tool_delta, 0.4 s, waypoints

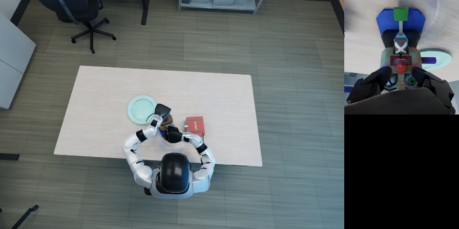R -4 993 221, -30 69 66, -92 -1 -40, 32, tips -10 63 130, -11 101 129, -47 41 57. L -34 915 297, 1 100 3, 61 -3 79, 25, tips 3 68 122, 2 100 128, 45 46 56. Camera 1132, 1 95 32, 100 -1 0

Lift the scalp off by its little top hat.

R502500517499500499497t500500500i500500500 L500500496500500500524t502493501i502507502
